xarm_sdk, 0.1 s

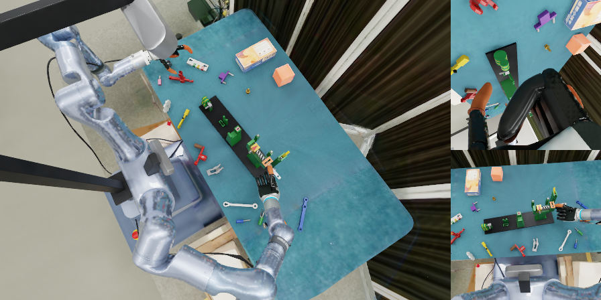R 425 -183 160, 76 62 21, 23 5 -97, 20, tips -35 95 112, -58 113 138, -43 77 79, -57 76 66, -73 78 56. L 331 386 200, 46 -63 -63, 87 16 47, 101, tips 20 67 139, 30 160 140, 30 83 80, 44 81 69, 59 84 56. Camera 197 -224 1051, 12 20 -97, 87 -50 0
right.set_servo_cartesian([425.1, -183.3, 159.8, -77.7, -6.2, -52.2])
right.set_gripper_position(172)
right.move_thumb(-35.0, 95.1, 111.9)
right.move_index(-57.9, 113.3, 138.4)
right.move_middle(-42.6, 77.1, 78.7)
right.move_ring(-56.9, 76.2, 66.1)
right.move_little(-72.5, 78.1, 56.4)
left.set_servo_cartesian([331.1, 385.8, 200.2, 143.2, 38.0, 75.6])
left.set_gripper_position(849)
left.move_thumb(19.5, 67.5, 139.4)
left.move_index(30.3, 160.1, 140.3)
left.move_middle(30.0, 83.5, 79.7)
left.move_ring(44.4, 81.4, 69.2)
left.move_little(58.5, 84.3, 56.3)

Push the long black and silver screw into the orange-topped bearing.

right.set_servo_cartesian([417.5, -189.9, 157.9, -77.7, -6.2, -52.4])
right.set_gripper_position(225)
right.move_thumb(-34.8, 95.3, 111.5)
right.move_index(-57.8, 113.1, 138.3)
left.set_servo_cartesian([330.9, 385.7, 200.0, 143.2, 38.0, 75.6])
left.set_gripper_position(850)
left.move_index(30.3, 160.3, 140.2)
